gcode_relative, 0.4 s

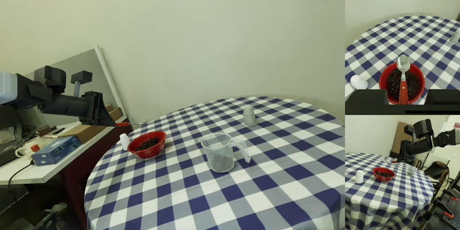R 473 121 185, 85 -13 -52, -16 -99 -2, 15. Camera 127 -388 334, 77 56 -30, 49 -82 -29

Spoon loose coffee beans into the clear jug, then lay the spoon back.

G91 G1 X1.6 Y6.5 Z-43.1 A-0.3 B-0.1 C-0.2 S0.0
